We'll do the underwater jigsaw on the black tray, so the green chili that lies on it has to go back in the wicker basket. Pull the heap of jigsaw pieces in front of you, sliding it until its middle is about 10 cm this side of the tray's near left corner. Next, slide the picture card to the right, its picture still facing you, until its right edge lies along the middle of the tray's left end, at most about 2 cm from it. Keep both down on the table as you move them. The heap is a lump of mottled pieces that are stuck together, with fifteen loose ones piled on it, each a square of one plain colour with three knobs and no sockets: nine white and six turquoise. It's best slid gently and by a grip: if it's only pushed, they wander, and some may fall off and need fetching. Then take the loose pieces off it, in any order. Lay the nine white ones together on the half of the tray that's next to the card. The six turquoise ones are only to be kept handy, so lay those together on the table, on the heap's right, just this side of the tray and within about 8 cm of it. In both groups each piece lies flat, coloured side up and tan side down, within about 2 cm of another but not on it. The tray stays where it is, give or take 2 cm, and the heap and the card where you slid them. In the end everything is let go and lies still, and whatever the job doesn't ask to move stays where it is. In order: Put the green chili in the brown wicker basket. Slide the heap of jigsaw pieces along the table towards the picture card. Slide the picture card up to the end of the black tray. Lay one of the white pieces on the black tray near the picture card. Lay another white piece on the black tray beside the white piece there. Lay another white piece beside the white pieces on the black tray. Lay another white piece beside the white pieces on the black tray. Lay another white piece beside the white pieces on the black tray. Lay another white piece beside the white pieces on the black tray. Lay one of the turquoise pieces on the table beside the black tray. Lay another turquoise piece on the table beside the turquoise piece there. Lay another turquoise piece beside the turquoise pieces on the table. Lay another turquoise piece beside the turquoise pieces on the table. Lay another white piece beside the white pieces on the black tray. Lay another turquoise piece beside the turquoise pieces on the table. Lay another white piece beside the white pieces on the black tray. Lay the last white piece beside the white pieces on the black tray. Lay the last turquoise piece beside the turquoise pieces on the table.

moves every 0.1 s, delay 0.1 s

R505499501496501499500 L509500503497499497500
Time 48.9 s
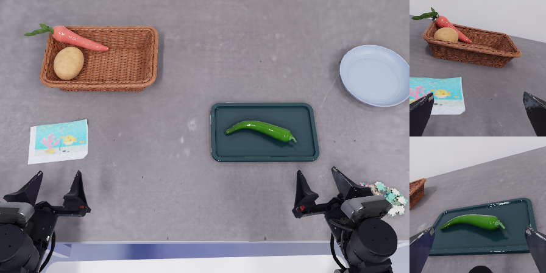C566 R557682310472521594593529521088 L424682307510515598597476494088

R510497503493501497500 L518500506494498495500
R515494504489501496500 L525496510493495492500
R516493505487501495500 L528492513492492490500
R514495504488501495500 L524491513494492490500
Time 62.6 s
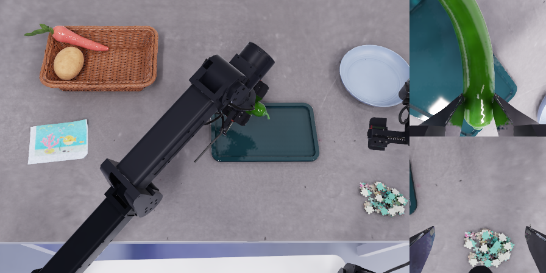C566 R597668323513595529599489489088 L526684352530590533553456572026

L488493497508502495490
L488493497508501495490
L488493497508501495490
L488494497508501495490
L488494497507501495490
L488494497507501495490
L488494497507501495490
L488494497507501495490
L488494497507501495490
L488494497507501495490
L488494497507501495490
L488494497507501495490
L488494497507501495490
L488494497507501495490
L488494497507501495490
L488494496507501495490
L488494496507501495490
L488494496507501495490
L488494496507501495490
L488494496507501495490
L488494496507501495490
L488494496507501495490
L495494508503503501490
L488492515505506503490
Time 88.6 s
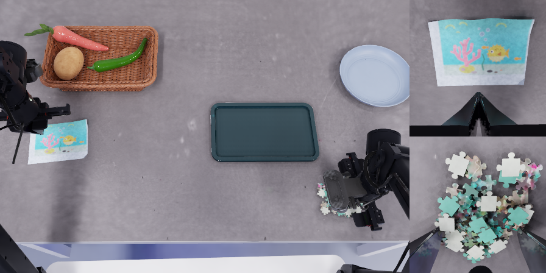C566 R584709304503600500485501599073 L407687336499600503599500512000

R491501500
R491500500
R491500500
R491501500
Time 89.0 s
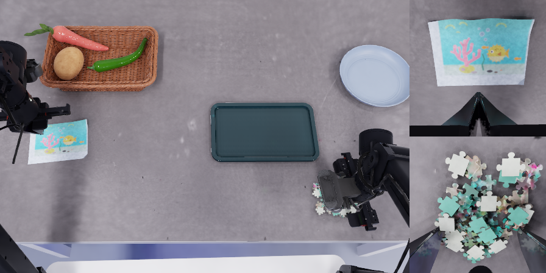C566 R582709304503600500485501599073 L407687336499600503599500512000

R491501500
R491500500
R491500500
R491501500
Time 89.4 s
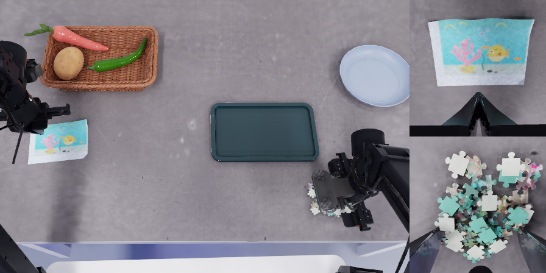C566 R578709304504600500484501599073 L407687336499600503599500512000

R494501500
R496500500
R498500500
R498500500
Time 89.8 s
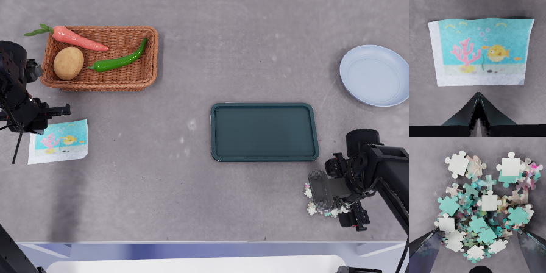C566 R577709304504600500485501599073 L407687336499600503599500512000

hold
hold
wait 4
R496501500
R494501500
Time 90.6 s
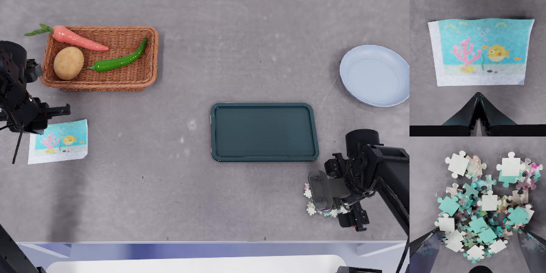C566 R577709304503600500485501599073 L407687336499600503599500512000

R492501501
R492501501
R492501500
R492501500
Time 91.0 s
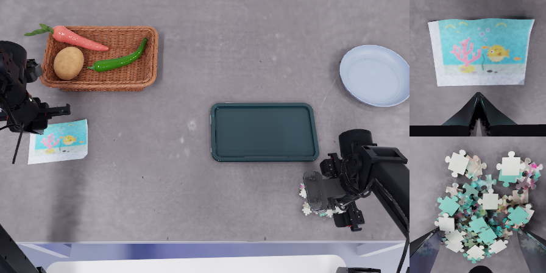C566 R574709304503600500485500599073 L407687336499600503599500512000

R491501500
R491501500
R491501500
R491501500
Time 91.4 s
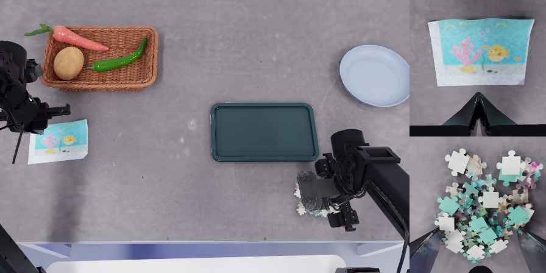C566 R571709304504600500485500599073 L407687336499600503599500512000

R492501500
R492501500
R492501500
R492501500
